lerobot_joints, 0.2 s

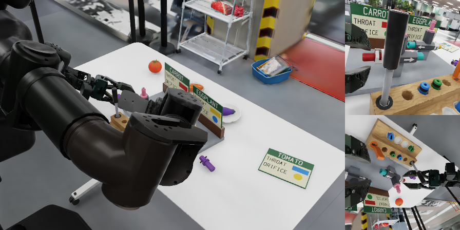R joints 112 -86 -85 -132 1 -9 18, 351 -166 206, 38 69 -61, 68 24 69, 34. L joints -44 60 -90 -116 -17 24 9, 451 79 76, 69 -57 -45, -50 7 -86, 33. Camera -183 -805 890, 53 56 -64, 73 -69 1
{"right_j1.pos": 111.7, "right_j2.pos": -86.0, "right_j3.pos": -85.3, "right_j4.pos": -132.3, "right_j5.pos": 1.2, "right_j6.pos": -9.4, "right_j7.pos": 18.4, "right_grip.pos": 35, "left_j1.pos": -44.2, "left_j2.pos": 59.6, "left_j3.pos": -89.8, "left_j4.pos": -116.5, "left_j5.pos": -16.7, "left_j6.pos": 23.8, "left_j7.pos": 8.5, "left_grip.pos": 35}

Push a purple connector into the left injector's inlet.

{"right_j1.pos": 111.6, "right_j2.pos": -88.2, "right_j3.pos": -85.3, "right_j4.pos": -126.3, "right_j5.pos": -3.0, "right_j6.pos": -12.0, "right_j7.pos": 21.5, "right_grip.pos": 36, "left_j1.pos": -44.1, "left_j2.pos": 60.8, "left_j3.pos": -89.8, "left_j4.pos": -117.6, "left_j5.pos": -16.7, "left_j6.pos": 23.8, "left_j7.pos": 8.7, "left_grip.pos": 36}
